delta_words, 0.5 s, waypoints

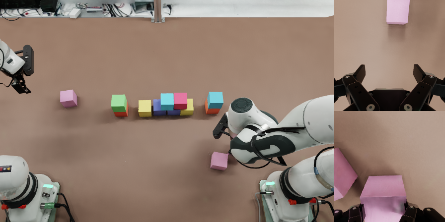R 330 1054 312, 22 96 -15, 57 0 82, 58. L -594 917 564, 2 100 1, 22 1 -97, 88. Camera 1094, 1 90 43, 100 -1 0

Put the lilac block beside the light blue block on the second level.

R left 66 up 102 away 49 ccw 9 tipright 1 close 40 L left 168 down 19 away 35 tipnear 1 ccw 8 tipleft 1 open 1
